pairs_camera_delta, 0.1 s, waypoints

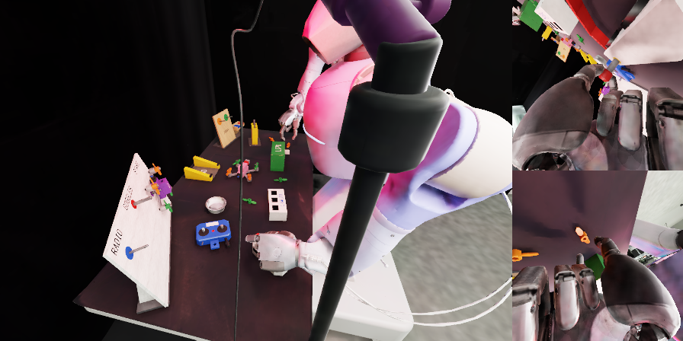R 185 -183 1275, 4 97 24, 99 -6 8, 41, tips -54 -64 200, -51 -114 201, -28 -75 101, -8 -76 93, 11 -84 84. L 8 200 657, -32 15 94, -91 22 -35, 20, tips -46 81 193, -45 110 193, -28 79 96, -7 80 91, 13 87 82. Camera 597, 0 -83 -55

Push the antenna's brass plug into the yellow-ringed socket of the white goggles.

R: position x=+1 y=+0 z=+0 rotation rx=+0.1 ry=+0.8 rz=+0.4 grip=-1 thumb thumb_x=+0 thumb_y=+1 thumb_z=+0 index index_x=+0 index_y=+1 index_z=+0 | L: position x=+0 y=+1 z=+0 rotation rx=-0.1 ry=+0.0 rz=-0.1 grip=+10 thumb thumb_x=+0 thumb_y=+0 thumb_z=+0
